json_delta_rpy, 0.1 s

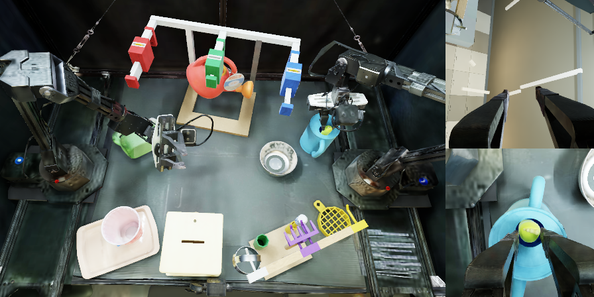R 118 -324 144, -30 -8 -95, 0 100 -8, 20. L -49 90 247, -63 -64 43, 63 -10 77, 27. Camera -317 -1 840, 45 -1 -89, 2 -100 2

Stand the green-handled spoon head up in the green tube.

{"right": {"position": {"x": -0.9, "y": 0.6, "z": 7.9}, "rotation": {"roll": 0.0, "pitch": -0.1, "yaw": 0.2}, "grip": 0.00}, "left": {"grip": 0.45}}
